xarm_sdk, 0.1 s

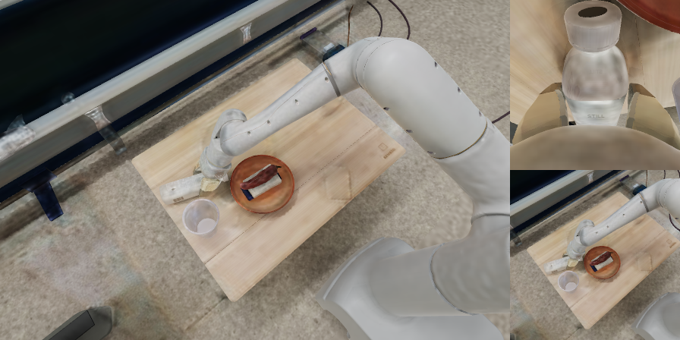R 658 300 29, 19 46 -87, -93 37 0, 79. Camera 241 413 900, 35 -29 -89, -64 -77 0
arm.set_servo_cartesian([657.9, 299.9, 29.3, -179.9, 30.0, -111.8])
arm.set_gripper_position(500)

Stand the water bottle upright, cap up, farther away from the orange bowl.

arm.set_servo_cartesian([659.0, 300.3, 29.3, -179.8, 30.0, -112.2])
arm.set_gripper_position(243)
